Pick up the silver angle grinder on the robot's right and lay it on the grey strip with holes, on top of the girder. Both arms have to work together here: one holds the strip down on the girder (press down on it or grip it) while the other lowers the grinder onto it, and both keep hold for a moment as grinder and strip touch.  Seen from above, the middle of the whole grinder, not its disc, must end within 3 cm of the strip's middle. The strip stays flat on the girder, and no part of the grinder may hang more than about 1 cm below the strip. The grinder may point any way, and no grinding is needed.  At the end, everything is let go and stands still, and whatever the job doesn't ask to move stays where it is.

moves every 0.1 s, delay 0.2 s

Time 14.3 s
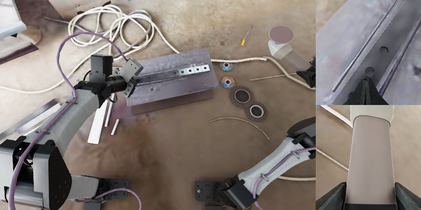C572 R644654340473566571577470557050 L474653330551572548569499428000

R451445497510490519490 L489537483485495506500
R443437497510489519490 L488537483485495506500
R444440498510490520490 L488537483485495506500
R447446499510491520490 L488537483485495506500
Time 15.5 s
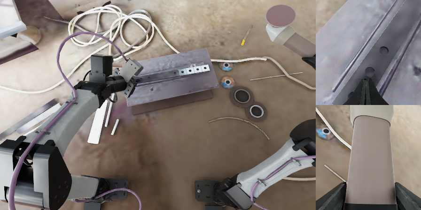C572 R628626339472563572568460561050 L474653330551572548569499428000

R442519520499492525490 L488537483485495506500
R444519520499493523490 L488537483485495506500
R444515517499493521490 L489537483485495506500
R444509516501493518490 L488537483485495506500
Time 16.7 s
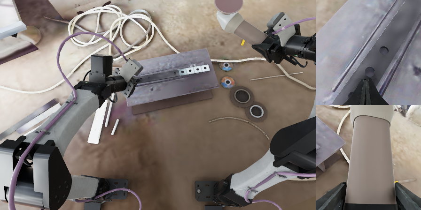C572 R582621350453557568564470570050 L474653330551572548569499428000

R454517506500496507490 L488537483485495506500
R463516507500496506490 L488537483485495506500
R462515507500496506490 L488537483485495506500
R462515507501496505490 L488537483485495506500
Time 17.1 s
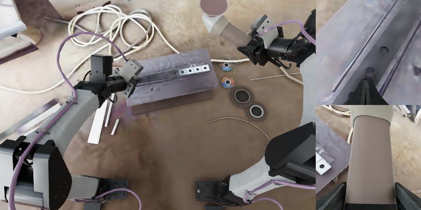C572 R569622348449556565563473573050 L474653330551572548569499428000

R459517505501497504490 L488537483485495506500
R469518507500498503490 L488537483485495506500
R466519507501498503490 L488537483485495506500
R465519509502498503490 L489537483485495506500
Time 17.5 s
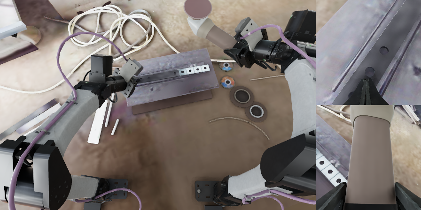C572 R558621346446555564561474575050 L474653330551572548569499428000

R462520507 L489537483485495506500
R471519510 L488537483485495506500
R469518512503499501490 L488537483485495506500
R468518514504499501490 L488537483485495506500
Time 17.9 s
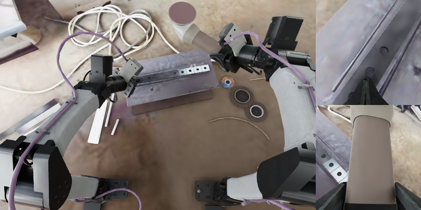C572 R546622342443556561559476577050 L474653330551572548569499428000

R466518515505500500490 L488537483485495506500
R462521513506500500490 L488537483485495506500
R459523513506500500490 L488537483485495506500
R464522514507500500490 L488537483485495506500
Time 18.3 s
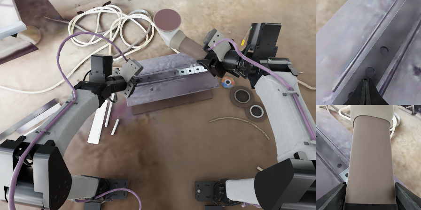C572 R535624338441557557557479579050 L474653330551572548569499428000

R467523516507501500490 L488537483485495506500
R469523518509503499490 L488537483485495506500
R475523520511504499490 L489537483485495506500
R478523521511505499490 L489537483485495506500
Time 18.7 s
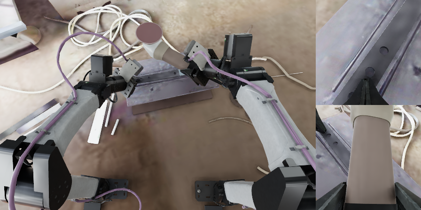C572 R519630332437558551552483584050 L474653330551572548569499428000

R484521523512505499490 L488537483485495506500
R488519525513505499490 L488537483485495506500
R493517529514506500490 L488537483485495506500
R497515531515506500490 L488537483485495506500
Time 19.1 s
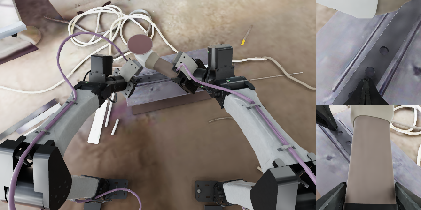C572 R512638328437561549551485585050 L474653330551572548569499428000

R499515533515505500490 L488537483485495506500
R499515533515505500490 L488537483485495506500
R500518531514505500490 L488537483485495506500
R500522528512505499490 L488537483485495506500
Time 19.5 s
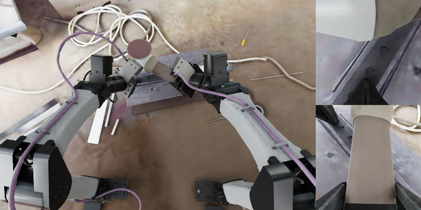C572 R511642327438560550552484584050 L474653330551572548569499428000

R501521527511504499490 L488537483485495506500
R501522525509504498490 L489537483485495506500
R502521524509504498490 L489537483485495506500
R502521524509505498490 L488537483485495506500
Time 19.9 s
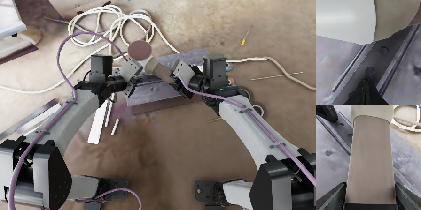C572 R511645327438559551552483584050 L474653330551572548569499428000

R503522523509505498490 L488537483485495506500
R503522522508505498490 L488537483485495506500
R503521522508505498490 L488537483485495506500
R503518524509505498490 L488537483485495506500
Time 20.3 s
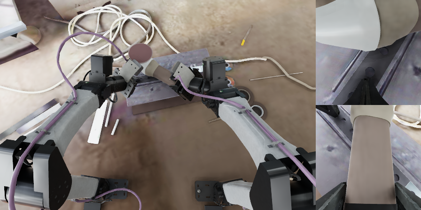C572 R511647325438561550552484584050 L474653330551572548569499428000

R502516525510504498490 L488537483485495506500
R502514526510504498490 L488537483485495506500
R502514526510504498490 L488537483485495506500
R502514526510504498490 L489537483485495506500
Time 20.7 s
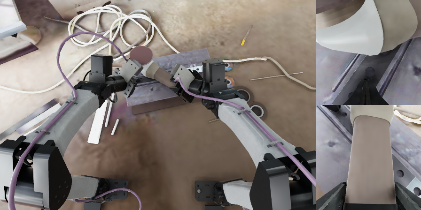C572 R511649324438562549552485584050 L474653330551572548569499428000

R502514526510504498490 L489537483485495506500
R502514526510504498490 L488537483485495506500
R502513525509504498490 L488537483485495506500
R501512525509504498490 L488537483485495506500
R501511524508503499490 L488537483485495506500
R501510522508503499490 L488537483485495506500
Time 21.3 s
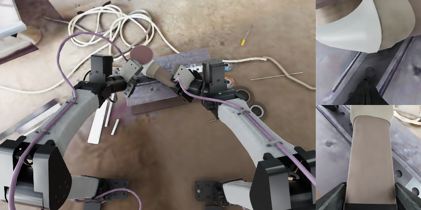C572 R512649325439561551553483583050 L474653330551572548569499428000

R502509518507503499490 L488537483485495506500
R503507515506503498490 L489537483485495506500
R503506511505503498490 L489537483485495506500
R503506511504503498490 L489536484485495506500
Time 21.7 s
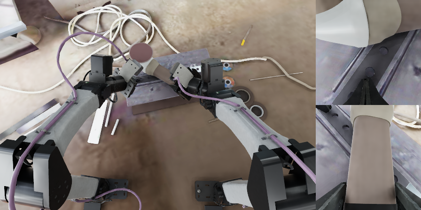C572 R511650328439558553553481582050 L474653330551572548569499428000

R503506511504503498490 L489535484485495506500
R502503505502501499490 L489535484485495506500
R500500499500500500490 L489535484485495506500
R500500500500500500525 L489535484485495506500
R500500500500500500525 L489535484485495506500
R500501500500500500522 L489535484485495506500
R506527487488502496500 L489535484485495506500
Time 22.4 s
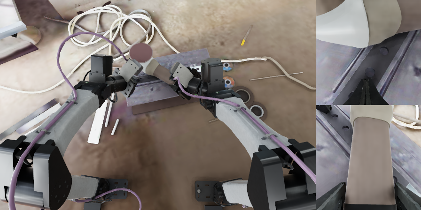C572 R510647330437554556553477582063 L474653330551572548569499428000

R510555478477504494500 L489535484486495506500
R511564475474504493500 L489535484486495506500
R513557474474504493500 L492523491491496504500
R515545474476503493500 L496510499497497502500
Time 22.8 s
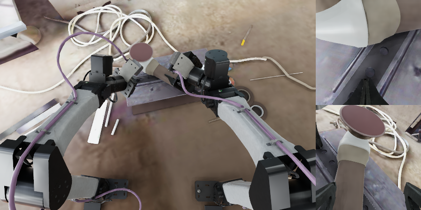C572 R508635335433541563552466578073 L474653330551572548569499428000

R515529476480503494500 L499500504501498500500
R518507473483502495500 L490487494
R525488471485502496500 L480473484
R531468467487501496500 L472460474
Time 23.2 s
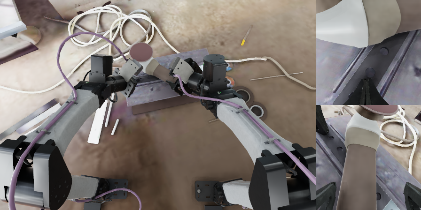C572 R509642331435548559553473581073 L474653331551572548569499428000

R532456466489500497500 L467447470
R529455461488498498500 L469440469503500500500
R527462456485498498500 L473440468503502499500
R518485460482497499500 L484453478503503499500
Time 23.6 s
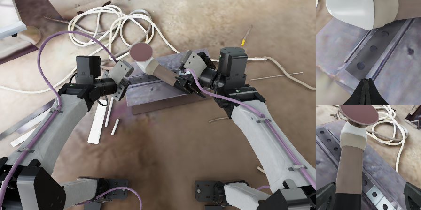C572 R518626329438548562555470578073 L465646324548574548572498431000

R508505465482497499500 L494467487503503499500
R501520469481497499500 L501480493503504499500
R500523473482498500500 L502482497503503499500
R500519476485498500500 L502480500505502498500
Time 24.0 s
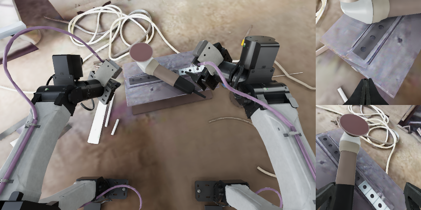C572 R524614325439549562555469578074 L459637318547575547572497431000

R500516478486498500500 L502480502506502498500
R500515480487499500500 L501481503506501499500
R501513482488499500500 L500484502505500499500
R501510485490500500500 L499489502503500500500
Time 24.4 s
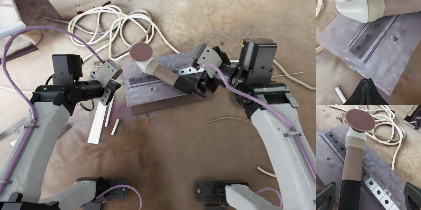C572 R524617323438552559553473580074 L460636317549574546571497430000

R501507488492500500500 L499496501
R501505491494500500500
R501504494496500500500 L500503500
R500503496 L500503500
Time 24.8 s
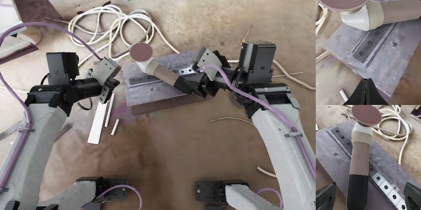C572 R524619320438556555553478582074 L460632317549572549571499429000

R500502498 L500503500
L500503500
L500502500
L500502500
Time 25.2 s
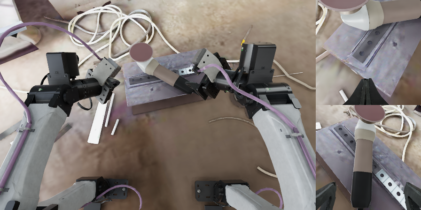C572 R524619318438557553553481583074 L460632317549572549571499429000

L500502500
L500502500
L500502500
L500502500
L500502500
hold
L499502500
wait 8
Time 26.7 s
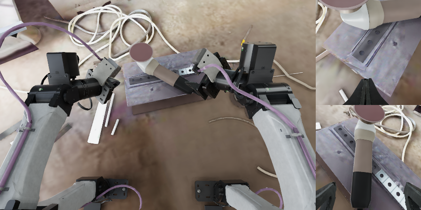C572 R524619318438557554553480583074 L460632317549572548571499429000

hold
hold
hold
hold
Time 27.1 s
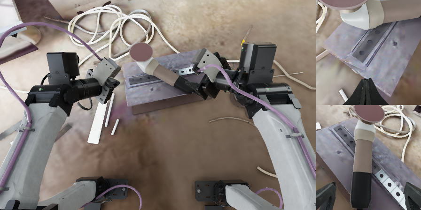C572 R524619318438557554553480583074 L460632317549572548571499429000

done
